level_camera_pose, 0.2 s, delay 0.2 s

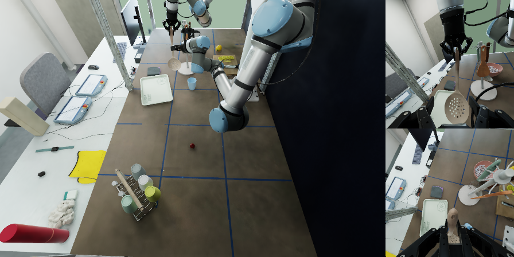R -169 582 1292, -17 98 15, 96 13 25, 25. L -116 604 1109, -54 48 69, 84 28 47, 83. Camera 999, -1 81 58, 100 1 0
R458645573483598515596513525025 L471651527446548569584528547083

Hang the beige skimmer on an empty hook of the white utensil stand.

R458645573483598515596513525000 L471650526445548569584528547084
